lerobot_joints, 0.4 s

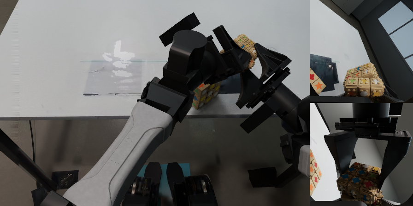R joints -2 112 68 61 -42 -68, 561 -186 187, 73 64 22, -4 -28 96, 62. L joints -31 129 125 -6 11 -50, 535 -143 196, 73 -66 -16, -32 -54 77, 61. Camera 110 48 629, 59 0 -81, -2 -100 -1
{"right_j1.pos": -1.7, "right_j2.pos": 111.8, "right_j3.pos": 68.3, "right_j4.pos": 60.7, "right_j5.pos": -41.7, "right_j6.pos": -67.7, "right_grip.pos": 84, "left_j1.pos": -30.7, "left_j2.pos": 129.3, "left_j3.pos": 125.4, "left_j4.pos": -5.6, "left_j5.pos": 11.4, "left_j6.pos": -49.6, "left_grip.pos": 83}

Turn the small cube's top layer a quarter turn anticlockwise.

{"right_j1.pos": -1.6, "right_j2.pos": 111.5, "right_j3.pos": 67.9, "right_j4.pos": 61.1, "right_j5.pos": -41.2, "right_j6.pos": -67.6, "right_grip.pos": 29, "left_j1.pos": -29.5, "left_j2.pos": 127.8, "left_j3.pos": 114.4, "left_j4.pos": 3.9, "left_j5.pos": 13.3, "left_j6.pos": -102.8, "left_grip.pos": 69}
